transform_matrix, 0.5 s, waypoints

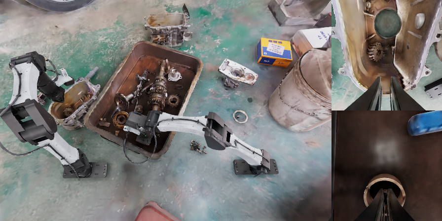R 155 135 23, 8 26 -96, 96 -29 0, 7. L 293 509 179, -1 -1 -100, -59 -81 1, 14. Camera -170 23 928, 47 0 -88, -2 -100 0
right matrix: 0.281 0.957 0.076 0.155 0.921 -0.291 0.261 0.135 0.271 -0.003 -0.962 0.023; gripper: 0.007
left matrix: 0.811 -0.585 -0.007 0.293 -0.585 -0.811 -0.005 0.509 -0.003 0.009 -1.000 0.179; gripper: 0.014

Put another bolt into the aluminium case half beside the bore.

right matrix: 0.278 0.957 0.085 0.156 0.915 -0.291 0.279 0.140 0.292 0.000 -0.956 0.029; gripper: 0.011
left matrix: 0.811 -0.586 -0.005 0.293 -0.586 -0.811 -0.005 0.509 -0.001 0.007 -1.000 0.179; gripper: 0.015
